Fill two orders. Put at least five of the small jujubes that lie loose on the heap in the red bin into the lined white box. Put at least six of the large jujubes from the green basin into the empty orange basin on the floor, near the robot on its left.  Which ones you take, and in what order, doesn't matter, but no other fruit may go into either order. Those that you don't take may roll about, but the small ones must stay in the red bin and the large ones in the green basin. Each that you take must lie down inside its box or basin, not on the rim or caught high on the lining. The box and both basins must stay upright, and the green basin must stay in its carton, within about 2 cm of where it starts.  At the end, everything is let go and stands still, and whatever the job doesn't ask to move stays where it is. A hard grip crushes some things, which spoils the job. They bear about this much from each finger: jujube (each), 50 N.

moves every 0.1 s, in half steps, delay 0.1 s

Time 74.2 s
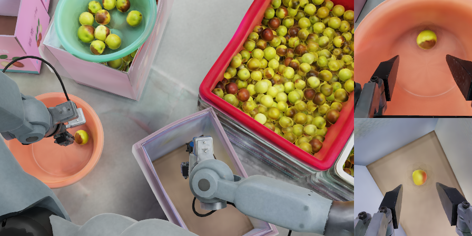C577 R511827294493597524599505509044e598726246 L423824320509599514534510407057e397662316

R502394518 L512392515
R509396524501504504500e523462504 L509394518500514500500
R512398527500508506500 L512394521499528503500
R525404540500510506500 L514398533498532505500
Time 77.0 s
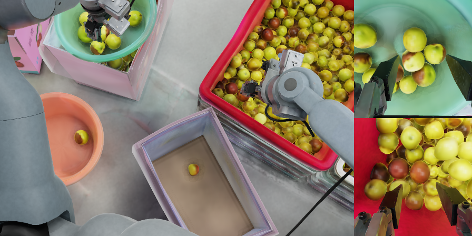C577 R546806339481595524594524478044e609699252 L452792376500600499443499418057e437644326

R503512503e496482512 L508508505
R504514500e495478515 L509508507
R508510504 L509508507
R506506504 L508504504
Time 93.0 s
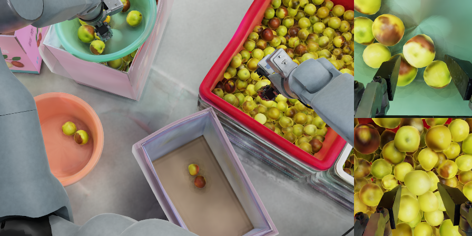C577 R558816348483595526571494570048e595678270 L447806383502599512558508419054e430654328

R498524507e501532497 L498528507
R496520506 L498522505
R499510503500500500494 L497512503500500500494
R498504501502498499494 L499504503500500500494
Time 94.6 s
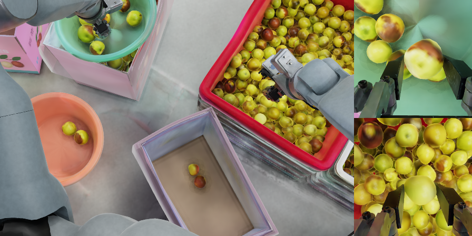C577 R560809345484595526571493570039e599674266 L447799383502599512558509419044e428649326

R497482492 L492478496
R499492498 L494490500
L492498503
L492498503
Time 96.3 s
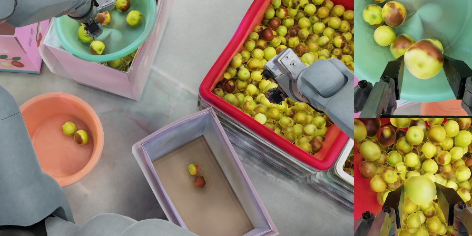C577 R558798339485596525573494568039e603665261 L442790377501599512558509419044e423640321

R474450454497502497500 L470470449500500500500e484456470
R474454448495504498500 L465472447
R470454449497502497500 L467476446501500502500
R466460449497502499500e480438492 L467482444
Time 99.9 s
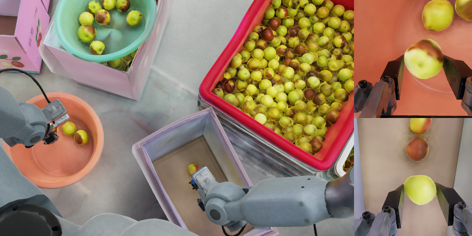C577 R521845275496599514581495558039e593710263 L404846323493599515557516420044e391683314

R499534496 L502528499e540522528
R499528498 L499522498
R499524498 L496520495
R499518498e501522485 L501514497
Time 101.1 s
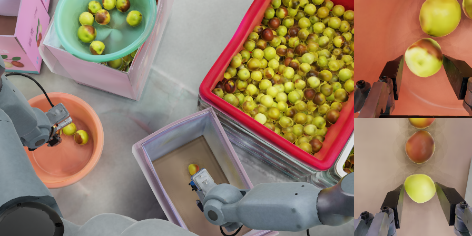C577 R521855274496599514582495557041e592719259 L404855323493599516557517420046e403691321

hold
hold
hold
hold
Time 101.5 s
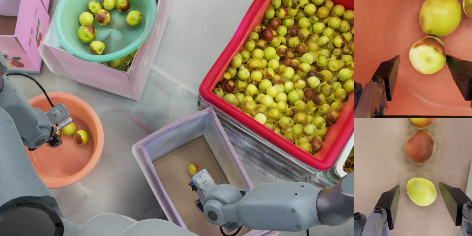C577 R521855274496599514582495557051e592719259 L403855323493599516557517420056e404691322

hold
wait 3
R500480500 L500482500
R500460500 L500464500
R499426503500500500494 L497432499
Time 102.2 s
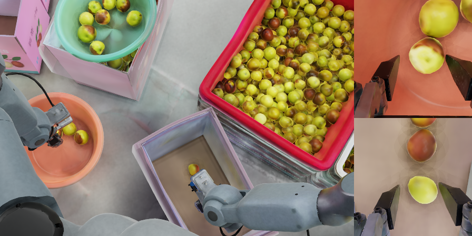C577 R521853274496599514582495557051e593717259 L404853323494599516557517420056e403688321

R497402503500500500494 L499408498
R494390507501498502494 L503396501498510501500
R496388508 L508396504498522501500
R500388511 L508396505499528503500
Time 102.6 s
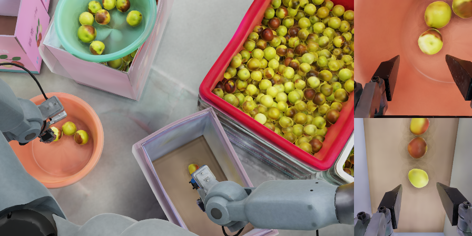C577 R521835274496599513582496557045e598707260 L404835323494599516552517416056e397671318

R499388513 L507396506497532503500e508394482
R500390517 L507396512497534503500e522392483
R503390520e511404513 L507398519497532503500
R509392531502506499500e504396516 L512400527498532505500
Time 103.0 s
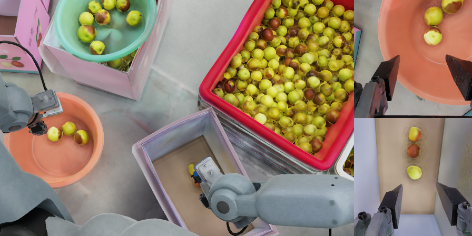C577 R522814276496599512582496557044e604693260 L406814326496599515531516406056e400650315

R515394539503512497500 L514404533500532504500
R524402553502518495500 L521410539499534503500e547412472
R529408562502520495500 L524414547499534503500e541422468
R539422577504522494500e496410495 L532424563500532504500
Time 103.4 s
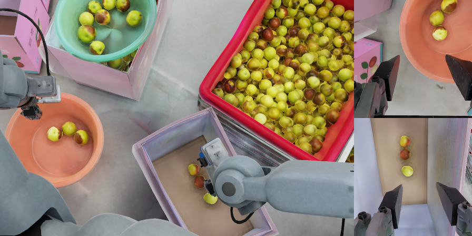C577 R525794282499599511587495548044e605675261 L410796332497599514507514401056e412632312

R545434586504522494500e492412495 L535434572500532504500
R548452583502520495500 L539456575501530502500
R546466573500516496500 L533472573501526502500e515492501
R540474562501516497500 L531484561499522503500e508502505
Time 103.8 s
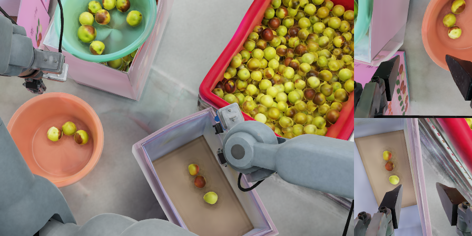C577 R534783296504599511593492535044e604662260 L417784345498599514485513402056e421623309

R540480562501516497500e488462502 L532492565501522502500
R543488563501516497500e481464507 L535500566501524502500
R547492564502516495500 L532502563499522503500
R547502559500516496500 L532508563499522503500
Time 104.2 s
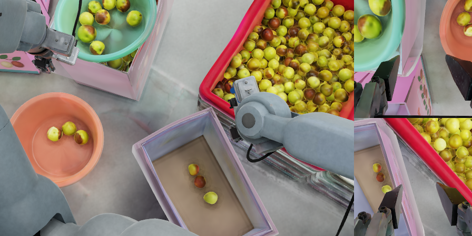C577 R541780308507599511596491525044e602657260 L424783357499599513469512406056e424625312

R547510557499516496500 L533512567499524503500
R545514554499516496500 L532514563499522503500e512532526
R544526550499516496500e484508519 L532516565501522504500e510536526
R543536546499518498500e484516521 L534520564501524502500
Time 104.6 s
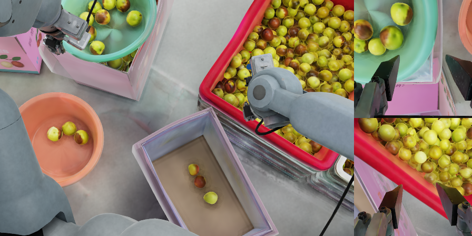C577 R550782319511599510598488514044e600658262 L430785369499599512454510412056e428631317

R545538541499516496500 L534520558499522503500
R539548530499516496500 L529522562499522503500
R532560522499516496500 L532526563499524503500
R529564515499516498500 L529526560501522502500
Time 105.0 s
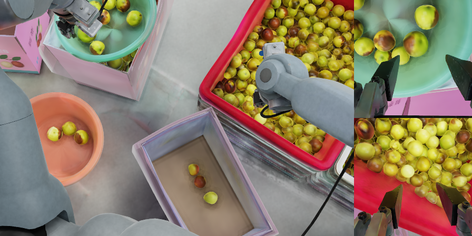C577 R558791327514599508599486503044e598663266 L437789381500599511440509421056e433638323

R522556509499514498500e502554506 L525524550501516502500e512544521
R516546503499510498500e505550502 L517520541501510502500e506538517
R508538499500508500500 L516516532501506502500
R509528501499506498500 L512512527
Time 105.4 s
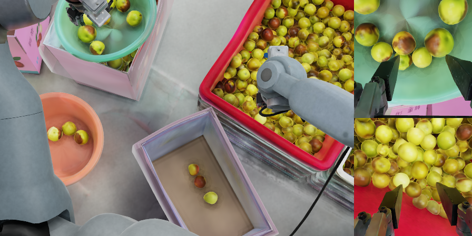C577 R562802328516599506599484495044e597672268 L442794390500599511432508427056e436646327

R509522501499506498500 L512510521500504500500
R507520502 L508510516
R506512498e507520495 L503506509
R504508499e508520493 L505504507
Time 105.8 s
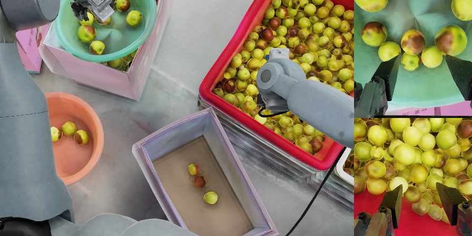C577 R563806329517598506598484492044e597676268 L444796393500599511430508429056e438650328

R502508499 L505506509
R502512499 L505508509
R504512499 L503506509
R502512499 L506506511
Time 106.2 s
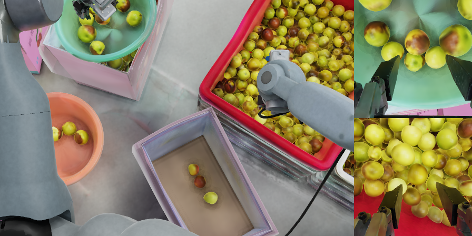C577 R564808328517598506598484492044e598679268 L445797395500599511430508429056e439652329

R502508499 L505504507
L503502503
hold
hold
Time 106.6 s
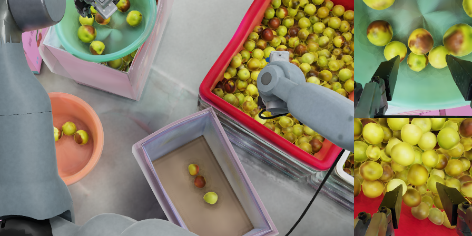C577 R564809328517598506598484492044e597680268 L445797396500599511430508429056e440653329

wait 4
R503510501 L500514500500502500495
R505522502 L502528499500502500495
R506538500 L502548499
R509546501 L503558503
R508542499 L500552504
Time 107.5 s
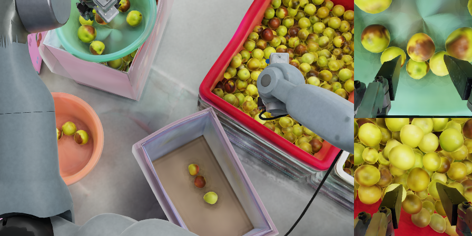C577 R565814329517598506598484492044e597683268 L446804396501599511430508429052e441658330

R508534499 L498538507
R504524500 L499526509
R503520501 L502520506
R502510499500502500494 L501512504500500500494
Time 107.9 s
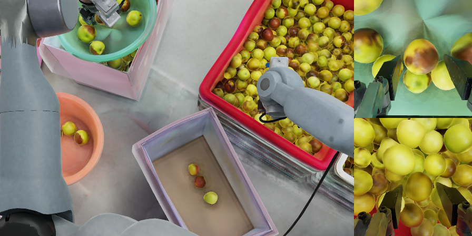C577 R566821329517598506598484492044e595687269 L446811397500599511430508429052e442665332

R502504499500502500494 L501504504500500500494
R500500500500500500488 L501500502500500500488
R499500498500500500488 L500500500500500500488
R501500497500500500488 L500500500500500500488
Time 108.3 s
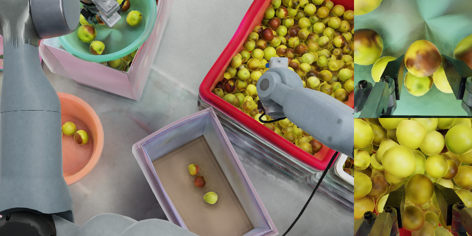C577 R566822329517598506598484491036e595688269 L446812397500599511430508429043e442666332

R499500498500500500488 L500500500500500500488
R499500498500500500494 L500500500500500500494
R499500498500500500494 L500500500500500500494
R497480497500500500494 L499480498500500500494
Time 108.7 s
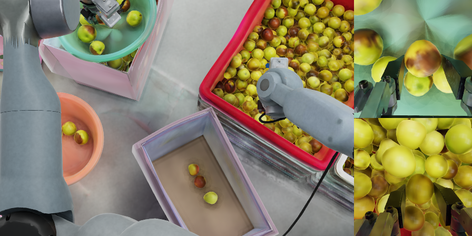C577 R566822329517598506598484491035e595687269 L446812397500599511430508429043e442665332

R494462496498500501504 L500460496500500500504
R490432502 L498430494
R486412503 L495414491e465424481
R487428505 L495428493e466440483
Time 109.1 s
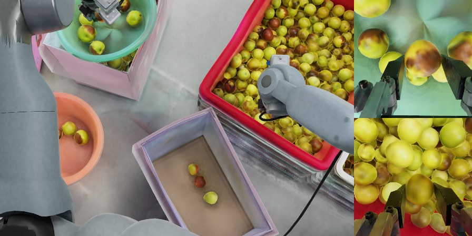C577 R565813328517599504598484491035e597683268 L446803396500599510429507430043e441658331

R491452503e513482489 L503454497
R497478499e510500492 L503480497
R496492501 L498492501
L494500500
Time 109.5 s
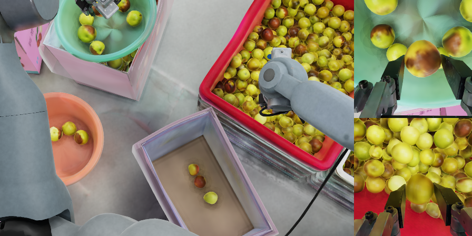C577 R564804328517598505598484491035e599678266 L447795395501599511430508429043e437651328

L494500500
L494500500
L496500501
hold
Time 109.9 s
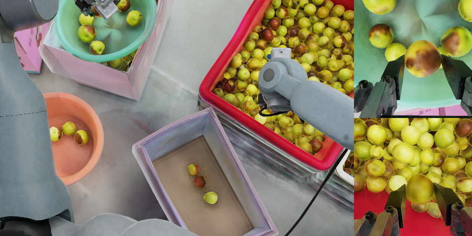C577 R564804328516598505598484491035e599678266 L446795395500599510430508429043e436650328

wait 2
R499480496 L494492483
R498460490 L488484466502502499500
R495440487 L482478445499504498500
R492432479501496502500 L479476433499504498500
R490432478 L479476433499504498500
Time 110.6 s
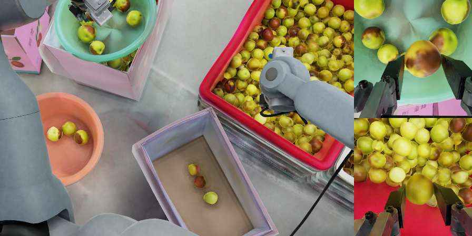C577 R563796325516599504598484491035e602673264 L443791388501599512428509431043e433644325

R484438470 L482478428e455456470
R477444460501496502500e522472473 L480478429499504498500e449458466
R475450456500494504500e523478470 L484480429499504496500
R471462451 L484482429499504496500
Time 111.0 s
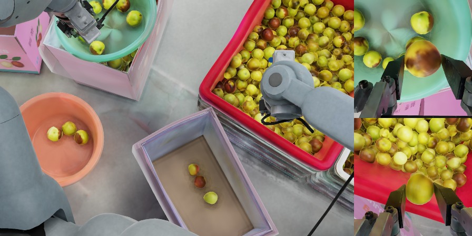C577 R560785318515599505599486493035e605666259 L438787375502599512426509433043e425635319

R467470444499496503500 L482484428500504496500
R465476440 L480486429
R467486440499496503500 L479490427499504498500
R464494437e516514481 L481492426
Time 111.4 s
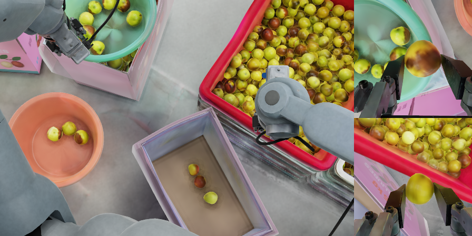C577 R553779307513599504599487495035e608663255 L434783362504599513425511435043e418628312

R464498437499496503500e517520483 L481494426499504498500e460482466
R457506437500494504500 L481500426e456486467
R460510438500496504500 L483504425499502496500
R462514437498496505500 L484506427499504496500
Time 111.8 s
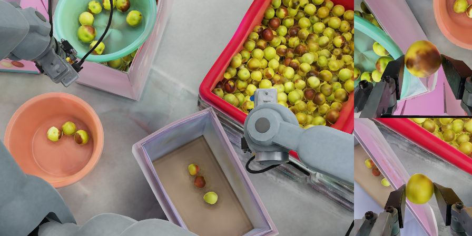C577 R546779295511599504599489498035e610665253 L429783348505599513423512437043e411625306

R467524440 L483514430
R465532440499496503500e501544504 L482524428499504498500
R465536440e502550506 L484526429
R465542445497496503500 L486536433499504498500e470522500
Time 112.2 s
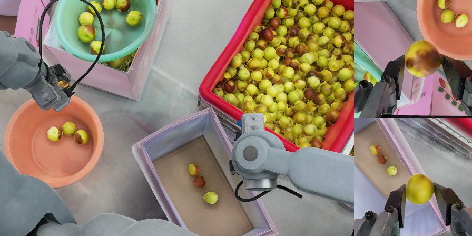C577 R539784283509600504600491500035e611671253 L425786335507599514421514440043e407625304

R469550452497496503500 L489544440e466534506
R472552453497496503500 L490548438497502497500
R473556457497496503500 L491550446
R475562460498496505500e493560505 L490558450499502498500
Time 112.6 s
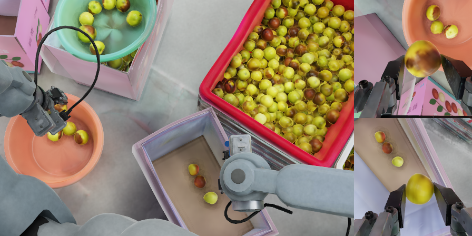C577 R534794275507600503600493503035e609680256 L423794325508599514420515442043e402631305

R480564463e494560500 L493558453
R483566466497500503500 L495562457
R483570472497498503500 L498564465
R487570475497498503500 L497564469
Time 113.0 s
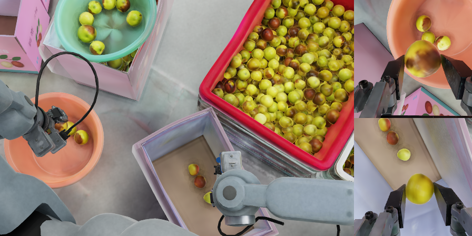C577 R530804269505600502600495505035e608689256 L421805317509599514419515443043e396641309

R488570479497498503500 L498566473
R491572482499496503500 L496570478
R492572484e490558489 L496568478
R494574483496498501500e490560485 L496570484e462580484
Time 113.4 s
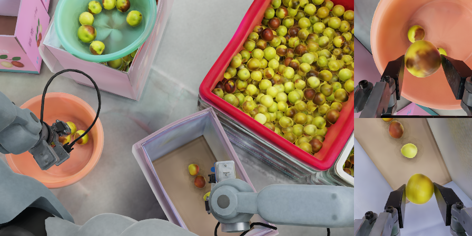C577 R527820265502600502600498508035e604700257 L421820311509599514419516443043e389659309

R494574485 L497572486e469582486
R497572492499498503500 L497570491
R497574491 L499572492
R499574492 L499572492
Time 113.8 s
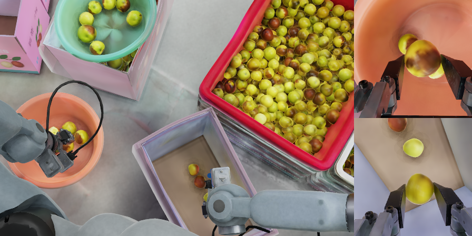C577 R525834263500600500600500509035e602710255 L420834309509599514420515443043e385674309

R500568494e484548485 L500566494
R501546497e492536484 L498544494
R501536497 L499536498
R499534503 L500534500e537530525
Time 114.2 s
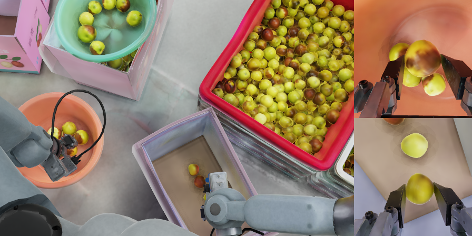C577 R525846262501600500600499509035e599718253 L420845307509599513420515443043e390684313

R500534500 L502532499e542528527
R500528500 L499526498
R502522499 L494522496
R500516500e498516488 L501516497
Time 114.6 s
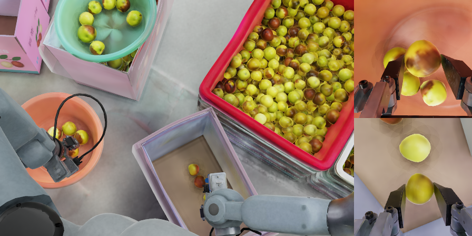C577 R525851262500600500600500509035e597721252 L420850308509599514419515443043e396689317

R500514500e500514487 L504512499e530512519
R500512500 L504512499e535512521
R503512501 L501514497
R501514502 L499514496
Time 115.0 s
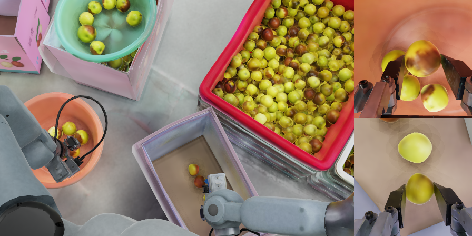C577 R525854261501600500600499509035e597723251 L420853308509599514419515443043e401691320

R499514503 L500514496
R500508500500500500514 L504508499499502498514e521508511
R500504500500500500513 L506502498500502500513e521504509
R500502500500500500510 L501500497498502501510
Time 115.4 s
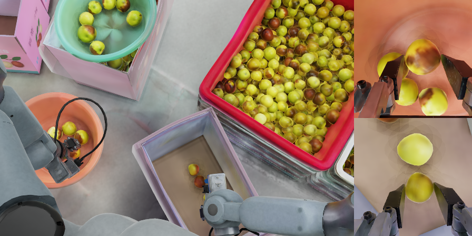C577 R525856262501600500600499509041e596724251 L420855308509599514419516443049e403693320

hold
hold
hold
hold
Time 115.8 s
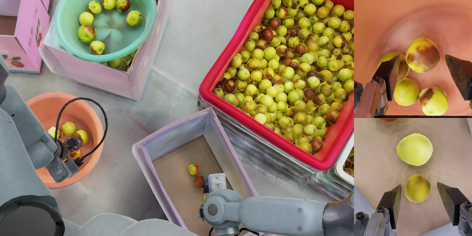C577 R525856262501600500600499509047e596723251 L420855307509599513419515443055e404692321

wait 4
R500480500 L501482502
R500462500 L501464502
R501428504 L503432501502498499505
R500402506 L503408501502498499505
R500390511503510501500e543464478 L510398503
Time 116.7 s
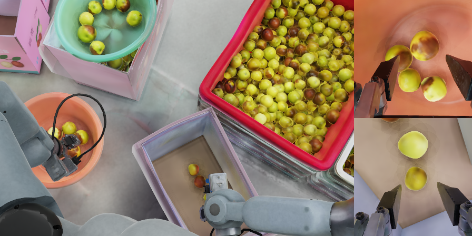C577 R526846261501600499600499509047e599720251 L420845308509599513419515444058e401684320

R500390511504520500500e541474468 L514396508
R500392511504528499500 L516396513
R500390513504532499500 L516396515
R508392521506534500500 L521400522
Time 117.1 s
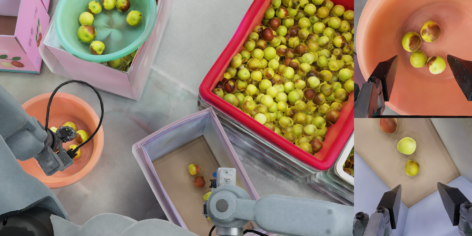C577 R527825262503600500600497492047e607713247 L421825310509599513419515443060e398663317

R513392523506534500500 L522400526
R519394527506534498500 L527404533499496498500
R523398532506534498500 L529408538499492498500e515402460
R532406541506534498500e523436498 L533414550497482497500e502416452
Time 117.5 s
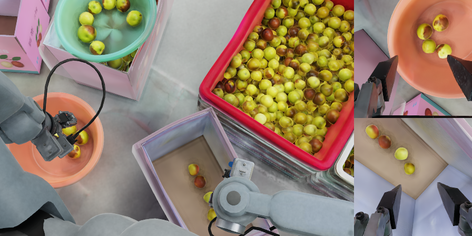C577 R530807265505600502595496470047e611707244 L425808314509599513420515442060e403645315

R540410549506534498500e525430497 L540420556496472495500
R555420563509534495500 L544428573498472494500
R560430565507534495500 L547436576497472492500
R558448559506532498500 L542452580500474494500
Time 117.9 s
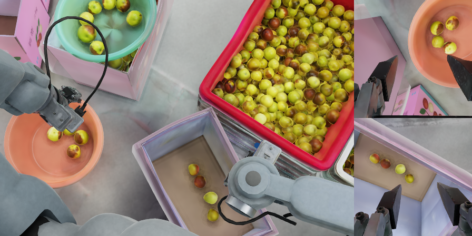C577 R539788275507600503583495445047e616695242 L432791325509599509434513426060e404630306

R556464560506528498500 L539466575500478494500
R552474549503524497500e512472487 L532476565499482496500
R553480551503524497500e508478488 L531482567499482496500e487518505
R556486554505526496500 L531490567497480497500e487526511
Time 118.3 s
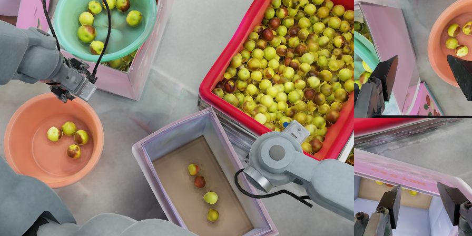C577 R549782285509600504572496430047e619690238 L439784339511599509448513416060e403628304

R555490550504526499500 L529492568498480494500
R556494548504526499500 L530494570499480496500
R559498551503526497500 L528500569497478497500
R554500548503524497500 L529500568497480497500
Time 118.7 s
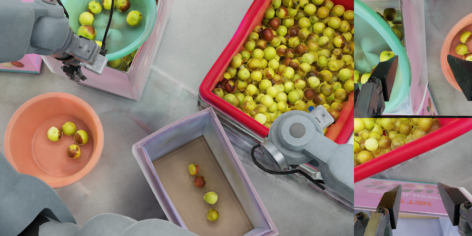C577 R559780293511599504560497420047e621688236 L444783349512599508460512409060e403632307

R554508548504524499500 L528502569497480497500
R554514548502526499500e497522499 L530504570499480496500
R553518544501526497500e496528500 L527506567499480498500e512534527
R549528541501526497500 L528510564497480497500e516538530
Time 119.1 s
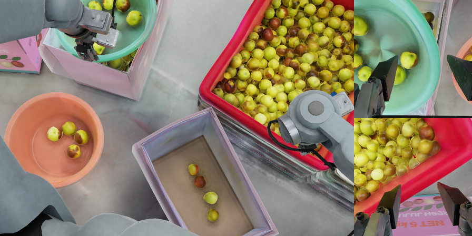C577 R571783304514599504543497410047e620690236 L451783364514599507475510404060e407638313

R546536538502526499500 L532514565496478495500
R547538536504524499500 L525516563497480499500
R543546529503524497500 L527520562497480499500
R538554527501526497500e485550506 L530526564497478497500
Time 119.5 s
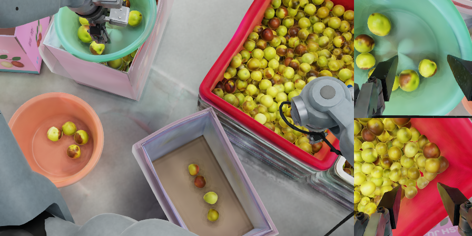C577 R580790312515599503527499404047e619695237 L457786376515599506490507401060e413645320

R534556522501524497500e484556502 L526526559497478497500
R523552511500518500500 L521524550497484499500
R515544507500510500500 L517520541497488499500
R513534506500508500500 L514516531499490498500e511534513
